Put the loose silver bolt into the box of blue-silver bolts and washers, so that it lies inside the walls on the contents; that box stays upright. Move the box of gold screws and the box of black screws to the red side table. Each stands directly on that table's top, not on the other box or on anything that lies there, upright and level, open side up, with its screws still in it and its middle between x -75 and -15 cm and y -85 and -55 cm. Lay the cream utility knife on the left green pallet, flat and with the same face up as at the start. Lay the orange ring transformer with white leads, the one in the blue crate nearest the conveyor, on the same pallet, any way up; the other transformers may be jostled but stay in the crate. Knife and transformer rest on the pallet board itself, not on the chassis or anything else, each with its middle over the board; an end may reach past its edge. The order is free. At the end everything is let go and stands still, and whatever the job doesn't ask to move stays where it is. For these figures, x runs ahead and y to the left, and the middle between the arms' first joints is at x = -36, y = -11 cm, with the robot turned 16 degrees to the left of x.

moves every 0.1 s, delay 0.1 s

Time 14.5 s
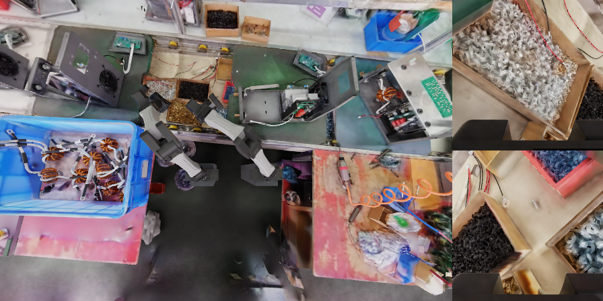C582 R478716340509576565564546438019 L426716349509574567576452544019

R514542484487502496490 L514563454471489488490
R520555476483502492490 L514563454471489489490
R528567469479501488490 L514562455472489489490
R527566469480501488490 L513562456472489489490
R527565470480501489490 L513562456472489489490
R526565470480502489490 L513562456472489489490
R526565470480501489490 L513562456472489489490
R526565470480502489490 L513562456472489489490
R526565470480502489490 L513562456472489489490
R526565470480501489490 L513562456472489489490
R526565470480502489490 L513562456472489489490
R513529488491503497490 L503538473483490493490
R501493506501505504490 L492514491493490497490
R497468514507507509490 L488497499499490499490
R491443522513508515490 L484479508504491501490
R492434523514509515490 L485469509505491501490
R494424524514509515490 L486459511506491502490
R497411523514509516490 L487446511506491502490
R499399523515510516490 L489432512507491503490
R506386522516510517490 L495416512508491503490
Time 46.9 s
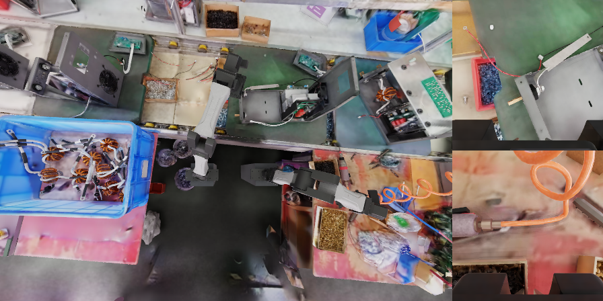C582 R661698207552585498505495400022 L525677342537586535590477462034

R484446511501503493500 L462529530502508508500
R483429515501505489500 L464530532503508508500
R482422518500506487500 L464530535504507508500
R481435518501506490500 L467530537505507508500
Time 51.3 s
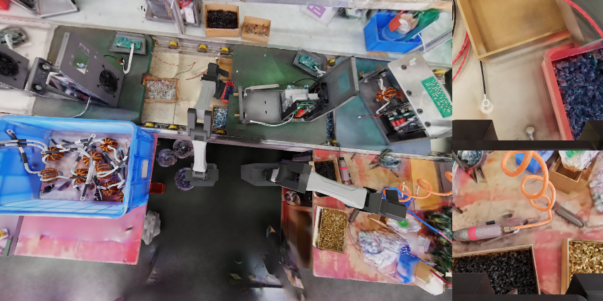C582 R653670213562578493494495400030 L500720362523592532588494453034

L500511497
L501512497
L500512496
L500514496
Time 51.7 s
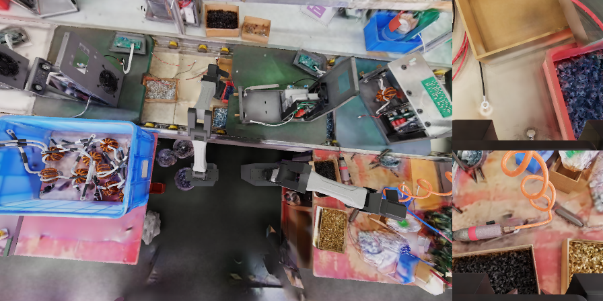C582 R653670213562578493494495400030 L500721363524591533588494453034

L500515496
L500500500500500500500
hold
L500500500
hold
L500503500500500500466
L500506500500500500466
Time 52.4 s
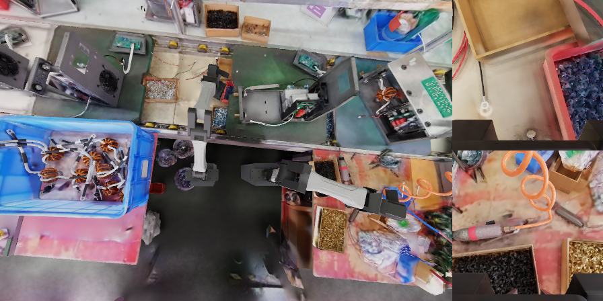C582 R653670213562578493494495400030 L500721363524591533588494453027

L500506499500500500479
L500506499
L500492498
L500479497
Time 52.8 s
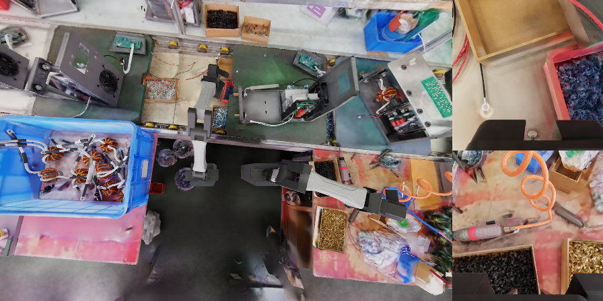C582 R653670213562578493494495400030 L500721363524591534588495453004

L500459495
L500444494
L501448468502502496496
L501457442504504492496
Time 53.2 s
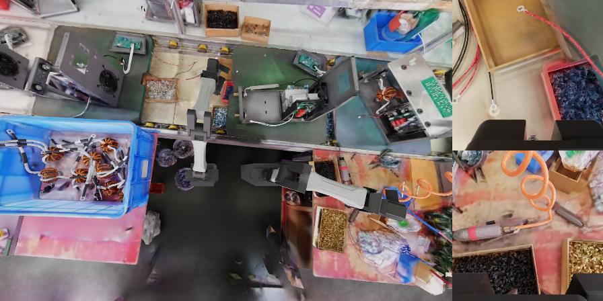C582 R653670213562578493494495400030 L500712365524590536588495453004

L502471417506507488496
L506475421513508485496
L509486439517508484496
L508496453518507484496
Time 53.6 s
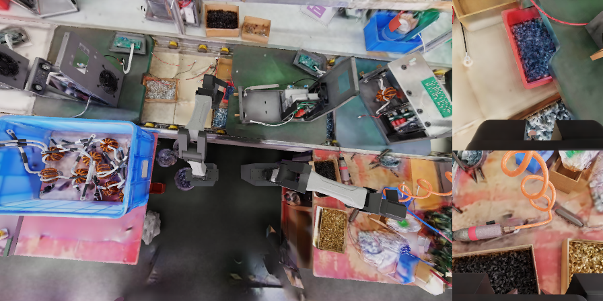C582 R653670213562578493494495400030 L500705336534588533584487448004

L507508479515505488496
L506516496511503492496
L505514509509502495496
L503513510508501496496
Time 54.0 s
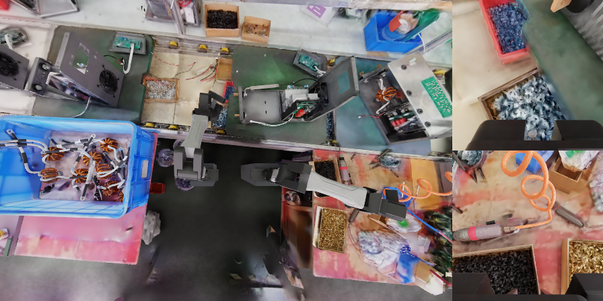C582 R653670213562578493494495400030 L501709325544581540581484443004

L502510506505501497496
L500507502502500498496
L500504500
L499503499
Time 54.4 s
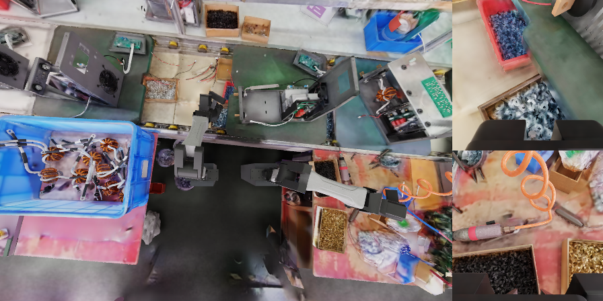C582 R653670213562578493494495400030 L502711327545578543580486442004

L499503498
L499504497
L499504496
L500503496
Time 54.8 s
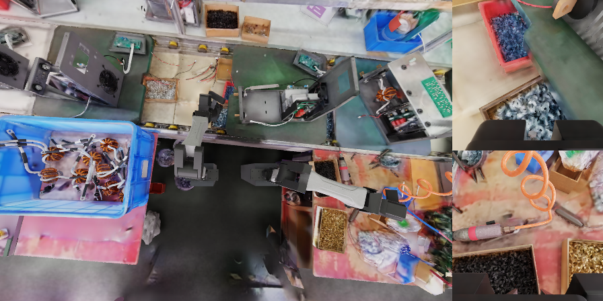C582 R653670213562578493494495400030 L502712328546577544580486442004

L500501498
hold
hold
hold
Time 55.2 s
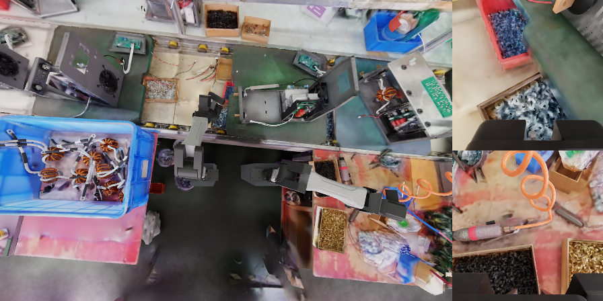C582 R653670213562578493494495400030 L502712327546577543580485442004

L500500500500500500518
L500500499500500500518
L500500499500500500517
hold
L500489500
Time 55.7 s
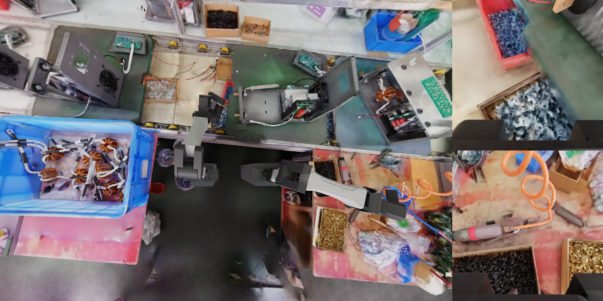C582 R653670213562578493494495400030 L502713327546577543580485442023

L500478500
L494462510502501499529
L488446522506501498529
L476453544512503495518
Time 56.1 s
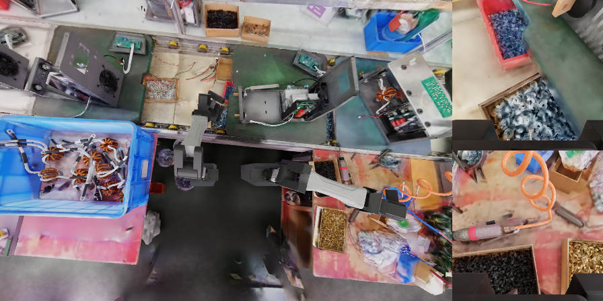C582 R653670213562578493494495400030 L501708328547577543580484442043

L467470556514505493500
L463492562514507492500
L463504566513508492500
L467501569517510491500
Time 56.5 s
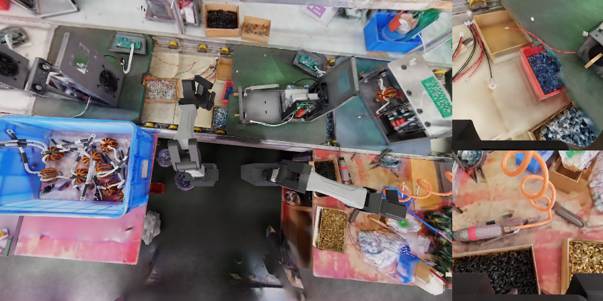C582 R653670213562578493494495400030 L489700347552567553580486441052

L469490575521511491500
L468484579524510491500
L467484579524510491500
L466488576523510491500
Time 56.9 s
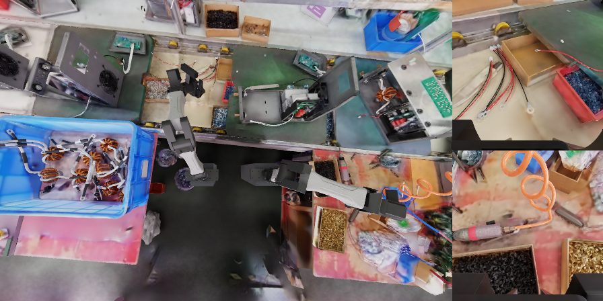C582 R653670213562578493494495400030 L476702371561552560575487435052

L467491573521510491500
L473500566518509492500
L479507560516508492500
L495518540510507494500
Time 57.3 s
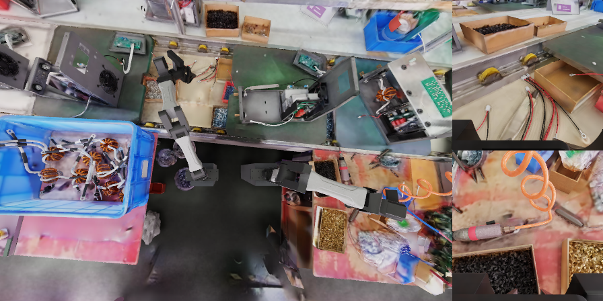C582 R653670213562578493494495400030 L464701393567535565571496429052

L506527524504505495500
L512527510499504496500
L514521509500503498500
L513510507
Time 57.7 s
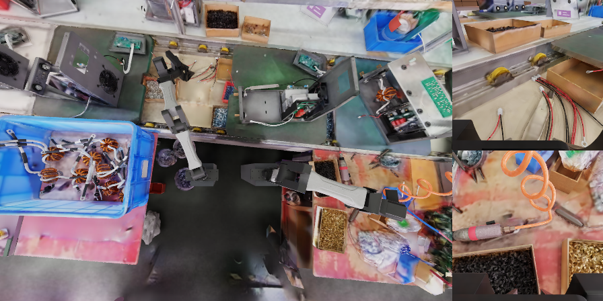C582 R653670213562578493494495400030 L460711404572527564568497426052

L510502505
L508498505
L505500503
L505500503
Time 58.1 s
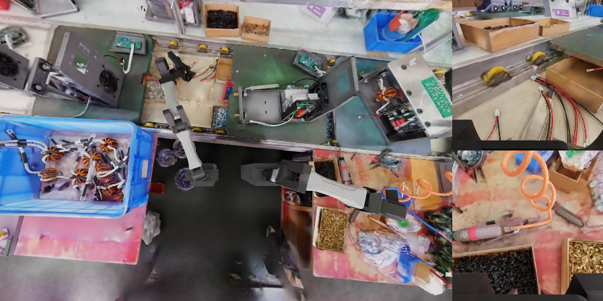C582 R653670213562578493494495400030 L462712404572526564567498425052

L505500503
L505500503
L505502501
L504504500
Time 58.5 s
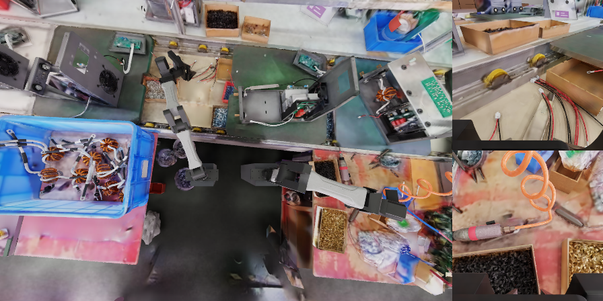C582 R653670213562578493494495400030 L463711405573526564566498425052

L501504500
L499504499
L498503499
hold
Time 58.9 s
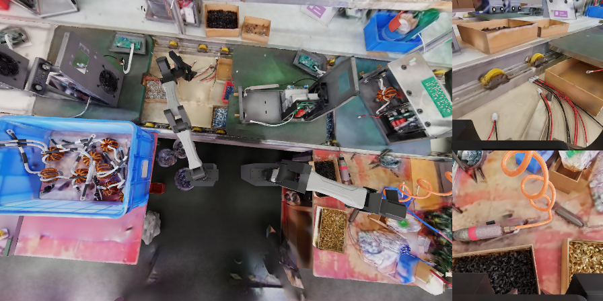C582 R653670213562578493494495400030 L464712405573526563566498425052

L498499499
L498499500
hold
L502503503
L506506507500498500500
L509513511
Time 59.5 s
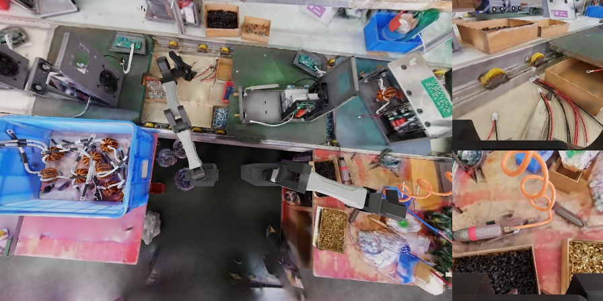C582 R653670213562578493494495400030 L464712406573526563566498425052

L512519515499496500500
L510522513499496500500
L506521509499497501500
L501517506
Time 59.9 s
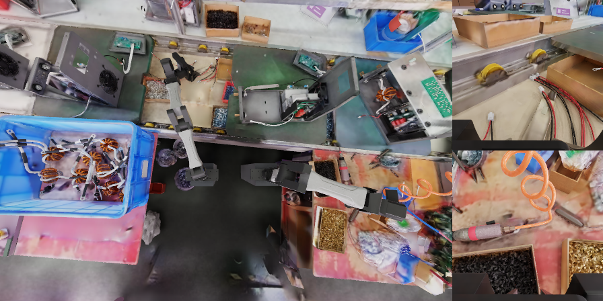C582 R653670213562578493494495400030 L467717408573525564567496426052

L497514505501497501500
L496514505501497501500
L496519503500497501500
L496519502
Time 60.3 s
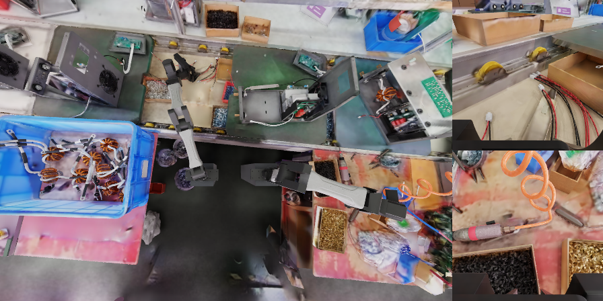C582 R653670213562578493494495400030 L468720409573524564567497426052

L497519500498498501500
L497512500498498501500
L497506499497498501500
L497506499497497501500
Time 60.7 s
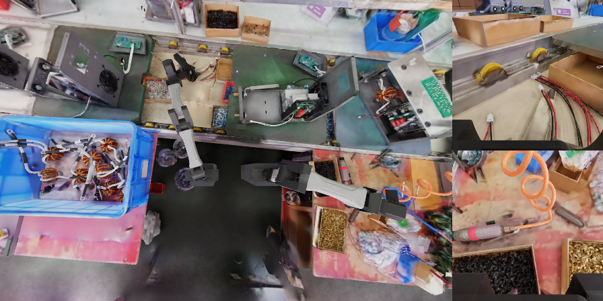C582 R653670213562578493494495400030 L468720410573524565567499426052

L497506499497497501500
L497507499497497501500
L497507499497497501500
L497507499497497501500
L497507499497498501500
L497506499497498501500
L498506499497498501500
L498506499497498501500
L498506499497498501495
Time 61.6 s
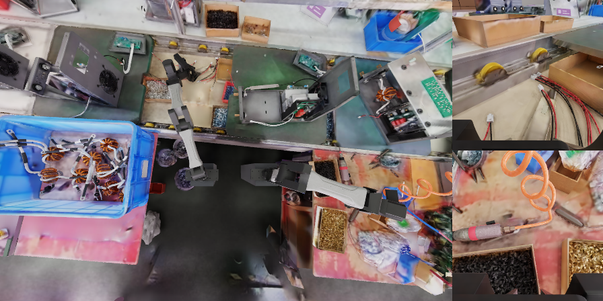C582 R653670213562578493494495400030 L468720410572524565567498426052

L498505499498498501495
L498505499498499501492
L498506500499499501492
L498505500499499501495
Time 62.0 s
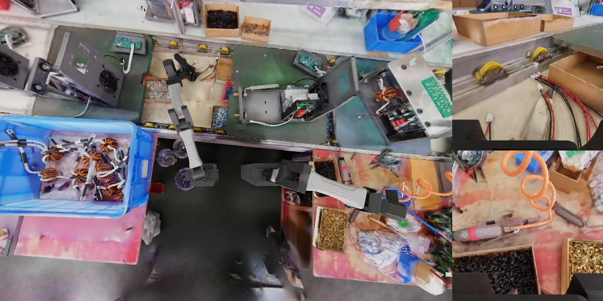C582 R653670213562578493494495400030 L468720409572524565567498426042

L499506500499499500492
L500505499498500500495
L500505499499500499495
L501506498498500499492
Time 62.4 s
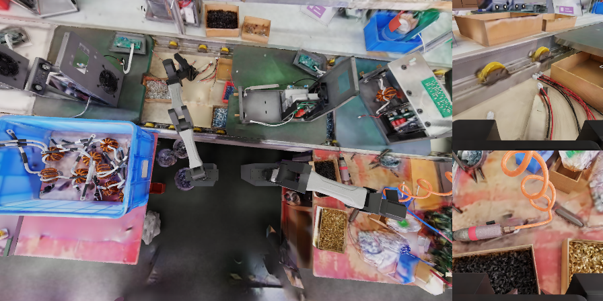C582 R653670213562578493494495400030 L468720410571525566568499427031

L502505498499501499495
L502505498499501499492
L501505498499501499492
L501505498499501499495
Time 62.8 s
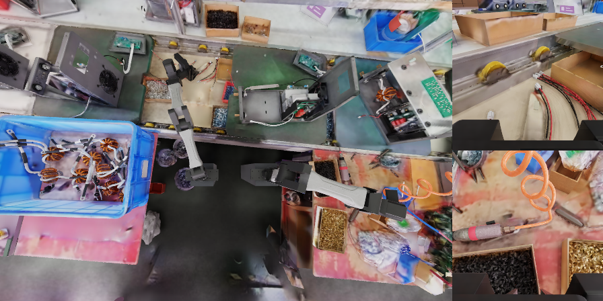C582 R653670213562578493494495400030 L468720410571525566568499427027

L502505498499501499495
L502505498499501499506
L501505499
L501504499
L501504499
L497479501504500502490
L492453503509499505490
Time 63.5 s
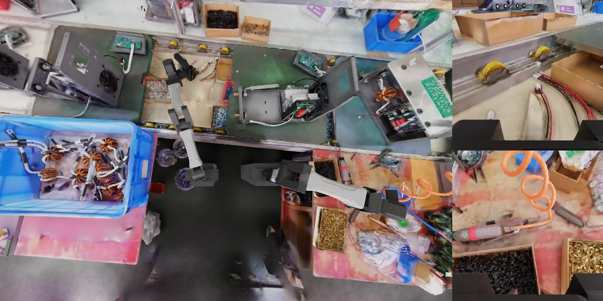C582 R653670213562578493494495400030 L468720410571525566568499427027

L485449497505496508490
L479445492501493510490
L472435489500490511490
L467425489502488512490
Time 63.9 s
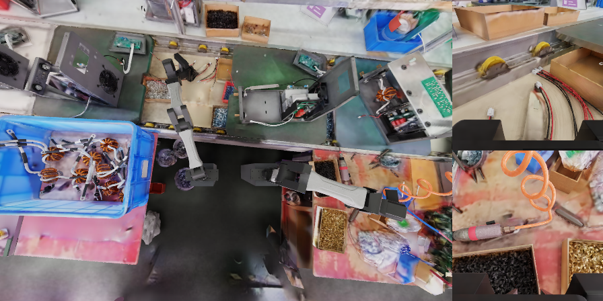C582 R653670213562578493494495400030 L466719407568532566570496429026

L466404490508484508490
L468386493515481505490
L455379493521474504490
L439375498527467504490
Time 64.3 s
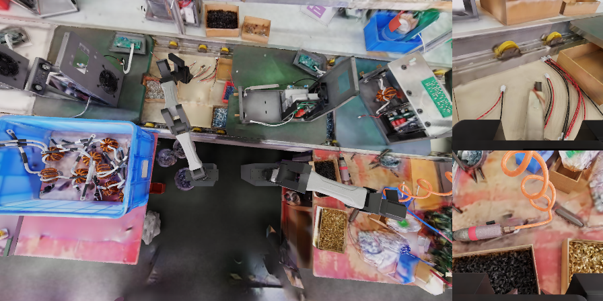C582 R653670213562578493494495400030 L458713398556544570581490442026

L422382498530461505490
L410391497530457506490
L406398494529456506490
L408400491528456506490
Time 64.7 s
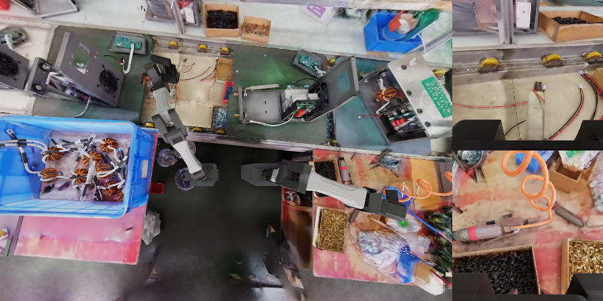C582 R653670213562578493494495400030 L441702392530541586595494470026

L413407491526459507490
L415412492525462507490
L420426497522470508490
L423440501519477508490
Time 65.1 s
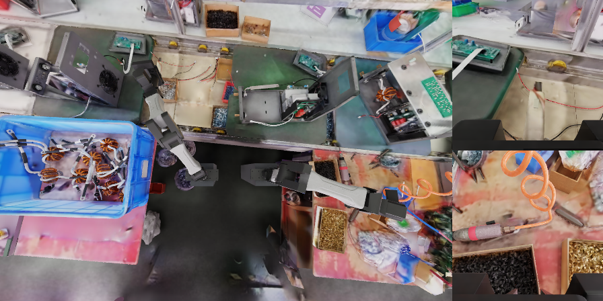C582 R653670213562578493494495400030 L411698386486537592599497517026

L433456507516485508490
L444473511514491507490
L466484510511495506490
L482484510510498506490
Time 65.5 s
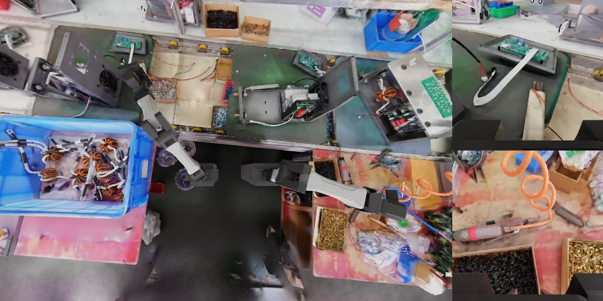C582 R653670213562578493494495400030 L391701386469534589594498533026

L491490506507498504490
L494498504504498503490
L495498502503499502490
L496497501502499501490
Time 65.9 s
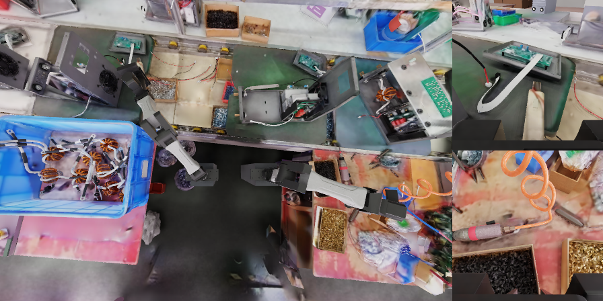C582 R653670213562578493494495400030 L389701387468529590594499534025

L497497500
L498497500
L498497500
L497497500
L498497500
L498497500
L498498500
L498498500
L498498500
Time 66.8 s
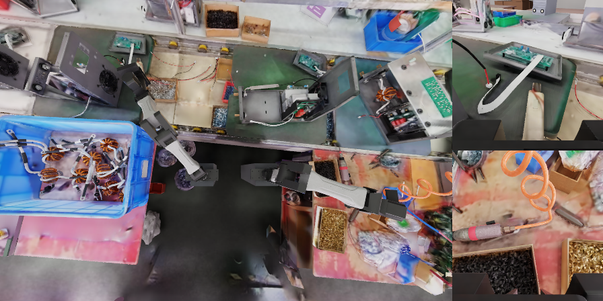C582 R653670213562578493494495400030 L388701388467528590594499534025

L499498500
L499498500
L499498500
L499498500
L499498500
L499498500
L499498500
L499498500
L499498500
L499498500
L499498500
L499498500
L499498500
hold
L500499500500500501525
L500500500500500500525
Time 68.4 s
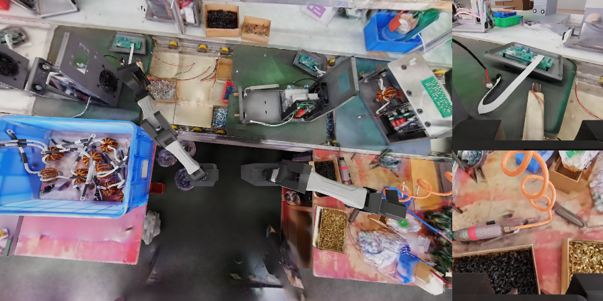C582 R653670213562578493494495400030 L388701388467528590594499535028

L500499500500500500519
L502494501
L503484499
L504474497
L507455489500498500523
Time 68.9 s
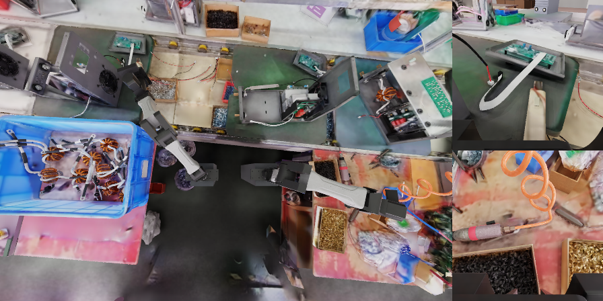C582 R653670213562578493494495400030 L388702387466529590593499535051

L510436480500495499523
L515419461498485498514
L520405449499477499500
L523398441500470500500
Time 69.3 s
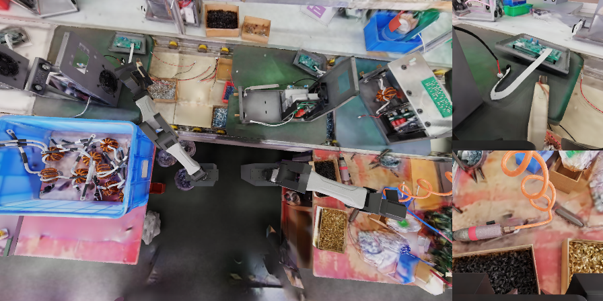C582 R653670213562578493494495400030 L389696379459538583590498544075

L524399438501467500500
L522413436500466498500
L517429431498464496500
L505443425497462494500
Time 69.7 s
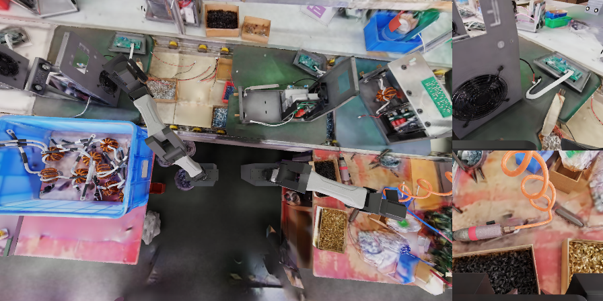C582 R653670213562578493494495400030 L393670361435540565571500571074

L497444422498462494500
L489442419501462495500
L484438416503462496500
L480439411504462497500
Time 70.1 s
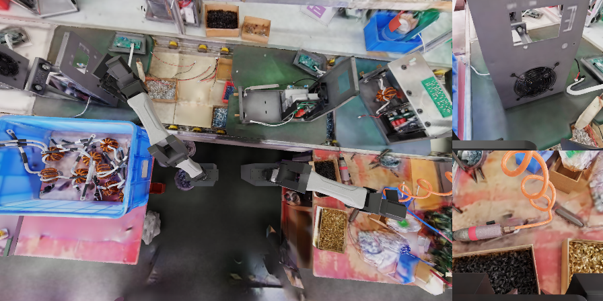C582 R653670213562578493494495400030 L390660341419549533540503592074

L479444411504463496500
L481463412503469493500
L483481414502474490500
L487496414502481487500
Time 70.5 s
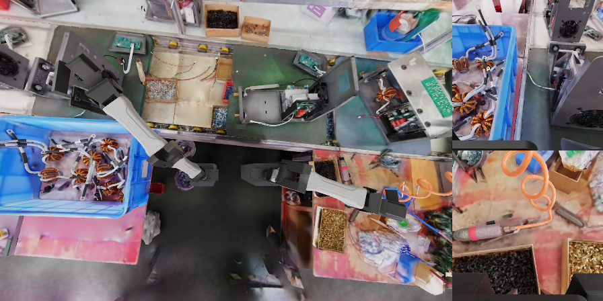C582 R653670213562578493494495400030 L377642313413549502501498600074

L488497417505486488500
L488510429511493487500
L487519442517498486500
L490537470521504486500
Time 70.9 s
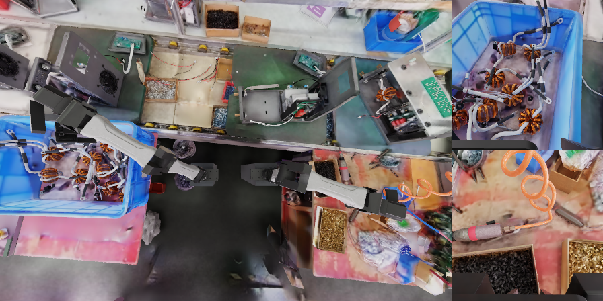C582 R653670213562578493494495400030 L368649282425564481477502597074

L489545495525509488500
L488548517525512491500
L483544532526513495500
L477529536521511501500
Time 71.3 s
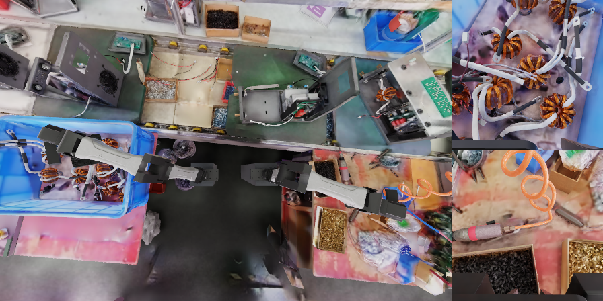C582 R653670213562578493494495400030 L366673270445583489473495596074

L474524534517509503500
L476514530512507504500
L480505524509505505500
L484493518508504507500
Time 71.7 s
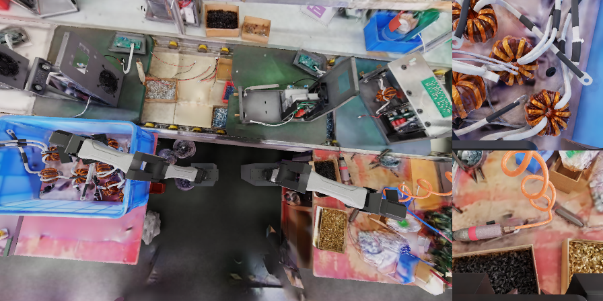C582 R653670213562578493494495400030 L362687276452588501477486596074

L487483516507504508500
L489480514507503509500
L490480513506503508500
L490480513506503508500
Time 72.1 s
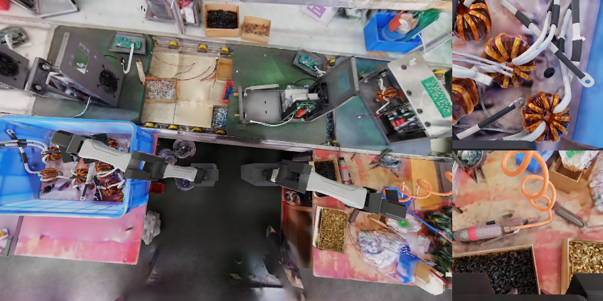C582 R653670213562578493494495400030 L361689277452588502478485596074

L491481513506503508500
L492481511505503508500
L494483508504502506500
L497485505502501505500
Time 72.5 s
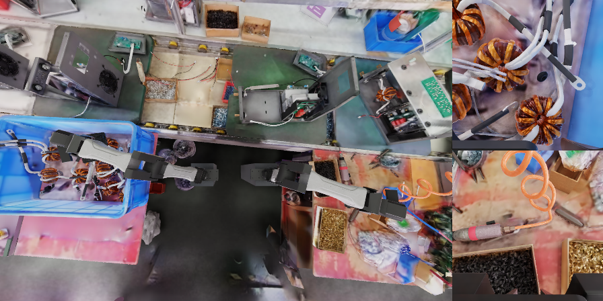C582 R653670213562578493494495400030 L359688279450586505479482596074

L499486502501501503500
L500488500
L501490499
L503495499
